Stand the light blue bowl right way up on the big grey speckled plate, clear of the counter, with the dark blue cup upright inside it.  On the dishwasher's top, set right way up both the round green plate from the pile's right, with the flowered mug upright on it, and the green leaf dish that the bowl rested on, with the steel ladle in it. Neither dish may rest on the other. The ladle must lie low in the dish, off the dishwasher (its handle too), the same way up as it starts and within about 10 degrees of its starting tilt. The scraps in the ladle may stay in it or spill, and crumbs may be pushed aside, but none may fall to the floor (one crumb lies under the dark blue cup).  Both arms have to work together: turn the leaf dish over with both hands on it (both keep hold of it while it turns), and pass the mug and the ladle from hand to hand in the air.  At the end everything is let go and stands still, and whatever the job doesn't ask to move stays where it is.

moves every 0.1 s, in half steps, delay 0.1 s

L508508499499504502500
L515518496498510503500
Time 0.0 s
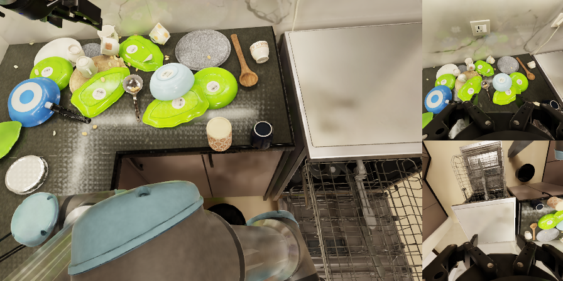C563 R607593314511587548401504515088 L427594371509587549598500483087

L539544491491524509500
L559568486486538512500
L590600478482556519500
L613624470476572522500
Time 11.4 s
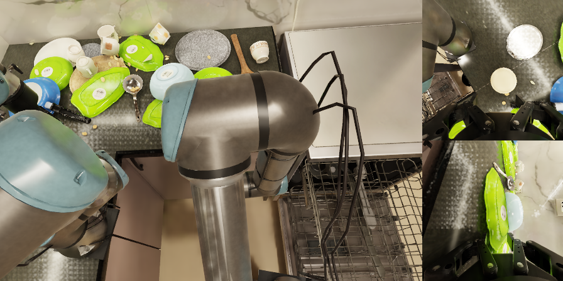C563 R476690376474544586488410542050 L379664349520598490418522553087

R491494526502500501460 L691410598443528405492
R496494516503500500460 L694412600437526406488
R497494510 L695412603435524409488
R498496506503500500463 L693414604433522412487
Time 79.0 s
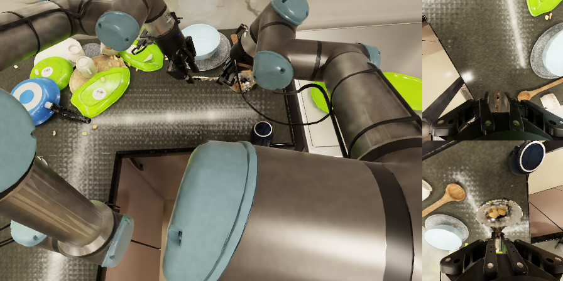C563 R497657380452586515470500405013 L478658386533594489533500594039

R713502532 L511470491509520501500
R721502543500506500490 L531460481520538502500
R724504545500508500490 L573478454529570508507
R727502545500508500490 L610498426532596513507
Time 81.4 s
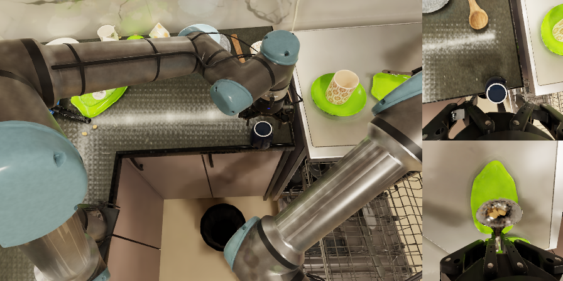C563 R654678392453586518464500407013 L529675349500600500599500484088

R526562491
R513538495
R507522497
R504512498
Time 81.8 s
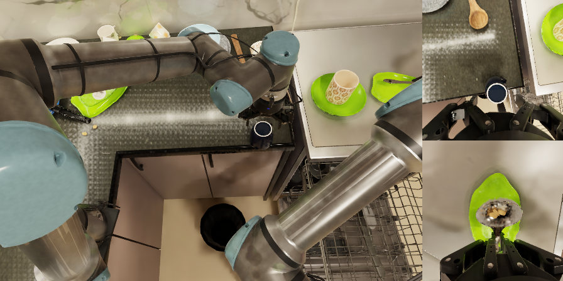C563 R658686391453587518465500406013 L529676349500600500599500484088

R502506497
hold
hold
R500496500
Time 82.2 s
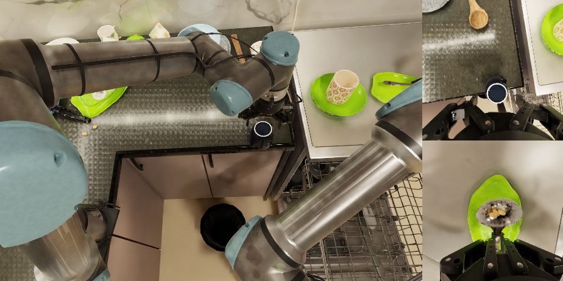C563 R659688390453587517465500406013 L529676349500600500599500484088

R499494502
R499494502
R499494502
R499494502
R499496502
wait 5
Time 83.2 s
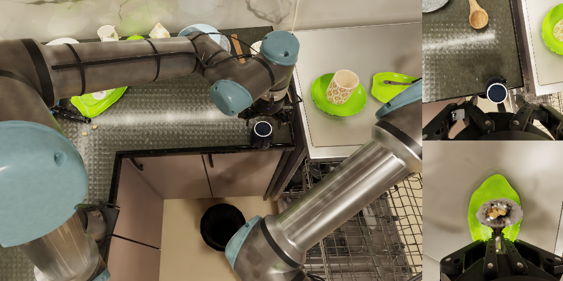C563 R659687390453587517465500406013 L529676349500600500599500484088

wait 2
R503512500 L503512502
R503520500 L505524503
R507538500500502497490 L505550503
R508556499501504496490 L506576502
R508558499 L503588500
R507554497 L503590500
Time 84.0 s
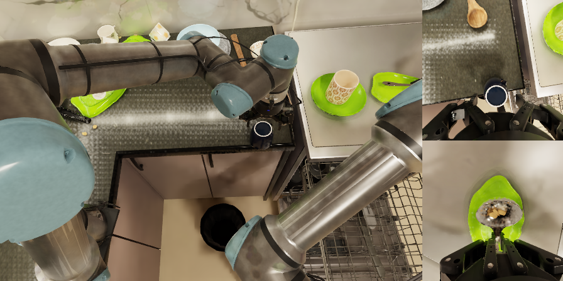C563 R659690391454587518464501407013 L530680350501600500599499484088

R504538498500502497516 L501578498
R502528497498502499516 L500566497
R501518498500500500516 L500546497
R500512497499500502516 L500530497
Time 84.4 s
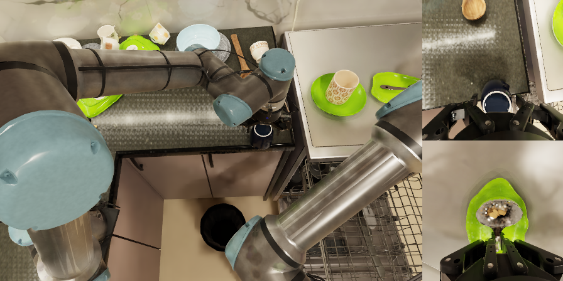C563 R660694391456588519463501407016 L530689350501600500599499484088

R500510497499500502510 L500518497499500502460
R500508497 L498510496499500502460
R500506497 L498506496499500502460
L500504497
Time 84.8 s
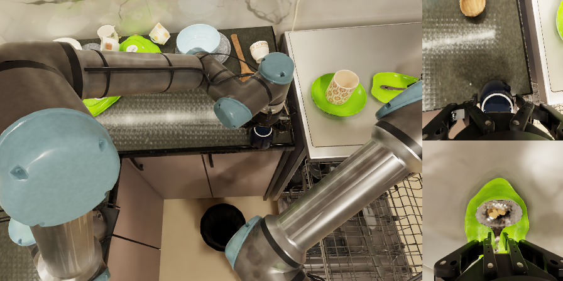C563 R660696390455588519463501407029 L530691350500600500599500484083

L500502497500500500460
L498502499500500500460
L498502499500500500460
L498502499500500500460
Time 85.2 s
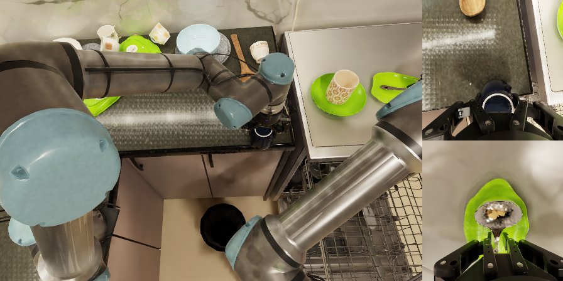C563 R660696390455587518463501407029 L530691350500600500599500484073

R503488500 L498490499
R506476499 L498478499
R507446497 L496440499496500502490
R511420495 L493404503494500501490
R473396503503494495500 L473390525470502511490
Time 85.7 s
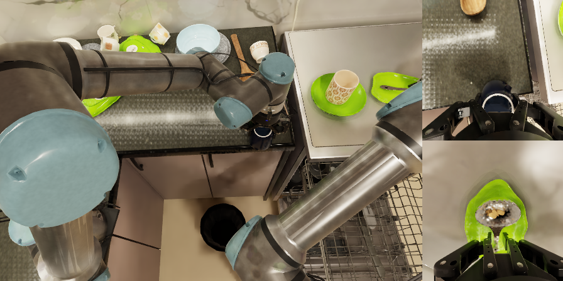C563 R660694390455587518463500407029 L530690349499600499599500484073

R437380509504488491500 L448390541446502520490
R391376518507480487500 L417398554419498520490
R353378523508476486500 L394406559400494516490
R329380525512474484500 L377412555391484501490
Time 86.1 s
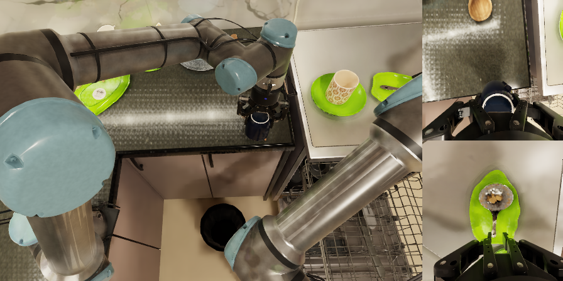C563 R654681391457588518467503406029 L525678353492598480598504483073

R315382525513474482500 L368412553389474487490
R307384522516474482500 L368418550391462473490
R304386519517476483500 L369422549395452464490
R302388518520476482500 L376430549399444459490
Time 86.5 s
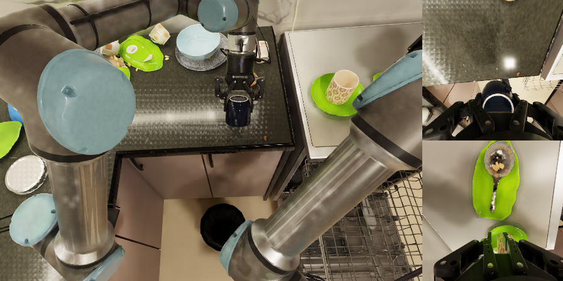C563 R633667394461590518478509403029 L509668359497579438600496491073

R301390517524476483500 L381438550403438457490
R301390517528478481500 L389438556403434457490
R299388516531478481500 L395438557403432460490
R299388516532478479500 L404432559402432462490
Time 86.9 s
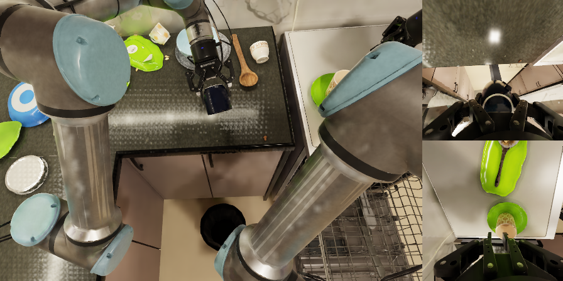C563 R610654396466591522488519403029 L494661364526545414596482520073

R299386516534476477500 L411424559401434463490
R300386514536476477500 L425404550400438465490
R300384514537474475500 L436386541397442465490
R301384510539474474500 L458372514407452468490
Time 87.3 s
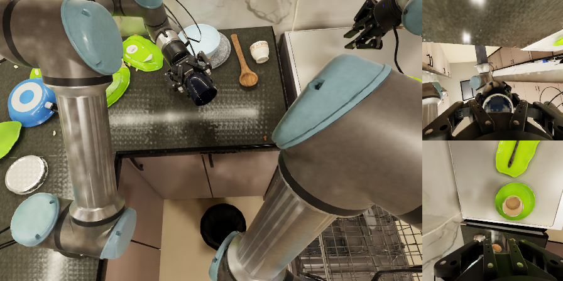C563 R587641398471590532500533406029 L484652370553502415584484552073

R301386507541472473500 L476364493416462469490
R298388500544472473505 L490382483436472476490
R298392493544472473505 L501404478452480481490
R296398482547474475506 L502436484469488488490
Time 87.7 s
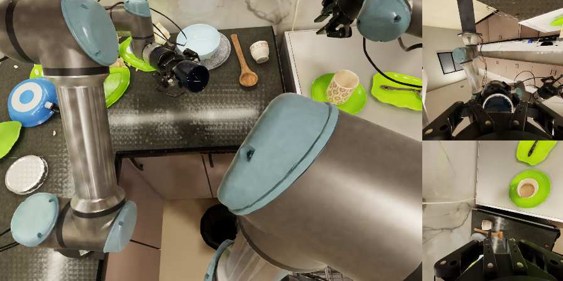C563 R563628400477587544515547413029 L480637369564467431573496569073

R295404471549476476506 L503460490483492493490
R294418451553478481500 L501476496492496497490
R293430435555480485500 L500486497
R298448411556482491500 L501490498
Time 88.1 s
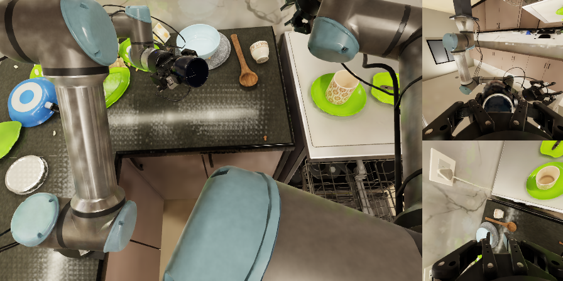C563 R539617397480579558529561426034 L480632368565457437570500572073

R303460393557484496500 L500494500
R317478371554484504500 L500494500
R326490355553486509500
R339502340549486513500
